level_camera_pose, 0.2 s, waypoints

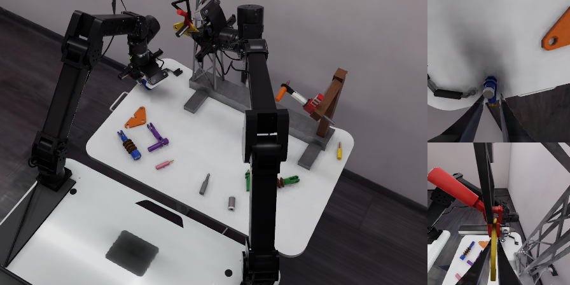R -50 879 959, -81 28 51, 53 0 85, 6. L -228 1214 1102, 0 100 0, -74 0 -67, 27. Camera 1233, 0 82 57, 100 0 0
R488720490419528551553500585006 L443804526500600500426500433027

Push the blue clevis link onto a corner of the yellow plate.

R488720490419528551553500585000 L443806526500600500426499433028
